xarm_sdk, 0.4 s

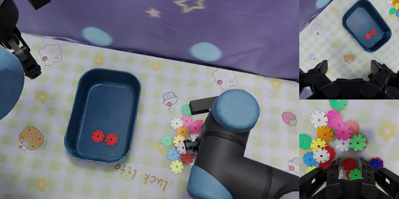R 274 -156 24, 0 0 -100, 31 -95 0, 37. L 326 230 311, -1 1 -100, -68 -73 0, 85. Camera 79 -35 802, 37 5 -93, 13 -99 0
right.set_servo_cartesian([274.0, -156.1, 23.6, -180.0, 0.1, 18.2])
right.set_gripper_position(371)
left.set_servo_cartesian([325.9, 230.3, 311.4, 180.0, 0.7, -43.2])
left.set_gripper_position(849)

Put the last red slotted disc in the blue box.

right.set_servo_cartesian([272.9, -155.4, 19.9, -179.9, 0.2, 18.2])
right.set_gripper_position(370)
